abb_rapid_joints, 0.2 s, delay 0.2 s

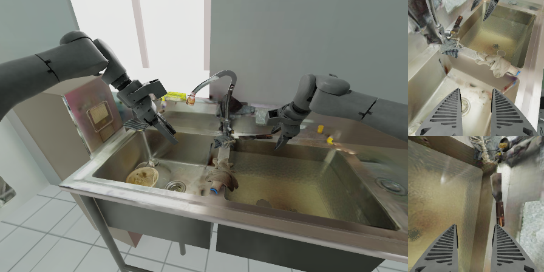R joints 25 -58 -70 -99 -14 -41 70, 705 -306 71, 50 -2 -86, 86 -4 50, 79. L joints -38 56 72 -89 -30 49 -77, 599 148 151, 14 -53 -84, -97 -25 0, 68. Base. Camera 45 27 475, 86 0 -50, 1 -100 1
T_ROB_R: MoveAbsJ [24.8,-58.0,-70.4,-98.8,-13.9,-41.1,70.2], vmax, fine, tool0;
T_ROB_R: g_MoveTo 79.2;
T_ROB_L: MoveAbsJ [-37.8,55.8,71.8,-89.4,-30.3,48.5,-76.7], vmax, fine, tool0;
T_ROB_L: g_MoveTo 68.2;
Set_base [0.0,0.0,0.0];

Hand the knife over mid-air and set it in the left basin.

T_ROB_L: g_MoveTo 68.3;
Set_base [12.5,-8.3,0.3];
